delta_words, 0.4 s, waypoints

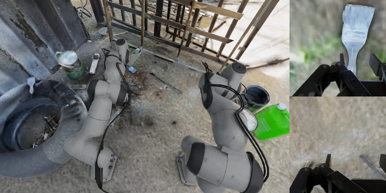R 411 912 488, -2 99 14, -99 0 -14, 84. L -181 1138 922, 2 98 18, -59 16 -79, 49. Camera 1190, -2 89 46, 100 2 0

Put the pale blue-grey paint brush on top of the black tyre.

R right 0 open 1 L right 2 down 23 away 8 tipaway 1 close 1
